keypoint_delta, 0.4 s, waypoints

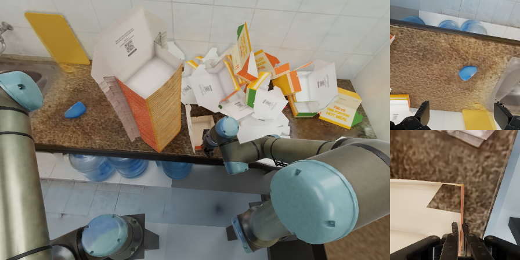R 78 874 427, -19 96 22, 13 25 -96, 7. L -509 483 392, -6 87 49, -99 -1 -11, 88. Camera 914, 3 86 51, 100 -4 0

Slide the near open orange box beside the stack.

R503500489502501495500499504
